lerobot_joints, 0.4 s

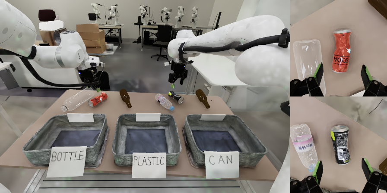R joints 15 32 1 -78 -2 107 -13, 672 -226 117, -5 -3 -100, 53 -85 0, 82. L joints -19 6 12 -120 -7 137 31, 603 317 116, 18 -10 -98, -51 -86 -1, 79. Camera -101 14 560, 82 -3 -57, -1 -100 3
{"right_j1.pos": 15.1, "right_j2.pos": 31.7, "right_j3.pos": 1.1, "right_j4.pos": -78.4, "right_j5.pos": -1.8, "right_j6.pos": 106.9, "right_j7.pos": -13.0, "right_grip.pos": 93, "left_j1.pos": -18.8, "left_j2.pos": 5.7, "left_j3.pos": 11.7, "left_j4.pos": -120.0, "left_j5.pos": -7.1, "left_j6.pos": 136.5, "left_j7.pos": 30.6, "left_grip.pos": 90}

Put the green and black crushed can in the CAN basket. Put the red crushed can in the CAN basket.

{"right_j1.pos": 14.6, "right_j2.pos": 32.4, "right_j3.pos": 1.2, "right_j4.pos": -87.1, "right_j5.pos": -1.8, "right_j6.pos": 116.9, "right_j7.pos": -14.9, "right_grip.pos": 88, "left_j1.pos": -20.8, "left_j2.pos": 11.1, "left_j3.pos": 11.5, "left_j4.pos": -124.5, "left_j5.pos": 1.5, "left_j6.pos": 150.0, "left_j7.pos": 26.4, "left_grip.pos": 91}
